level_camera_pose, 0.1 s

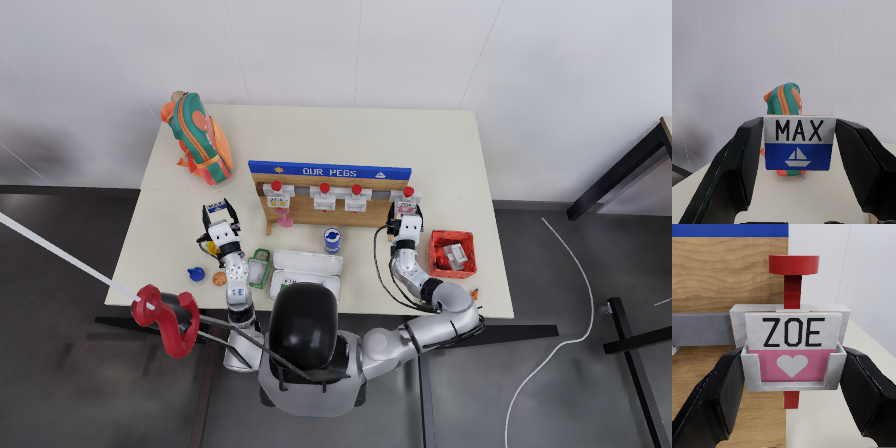R 193 857 492, 7 0 100, 100 1 -7, 56. L -297 811 466, -37 -23 90, 92 0 38, 47. Camera 1069, 1 89 46, 100 -1 0
R548714373507500600600501493056 L426703366463477590592500538047

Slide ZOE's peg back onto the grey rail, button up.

R547714373505500600600501495015 L426703366463477590592500538002
